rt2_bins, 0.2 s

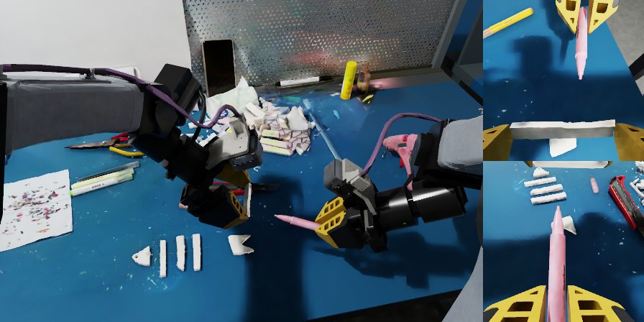R 266 -178 95, 19 82 -54, 97 -24 -2, 10. L 308 -56 123, -13 -73 -67, -99 13 6, 69. Camera -90 -30 579, 72 -5 -69, -7 -100 0

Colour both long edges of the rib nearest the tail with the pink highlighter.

0 128 128 128 128 128 127 255 129 123 125 122 129 126 79
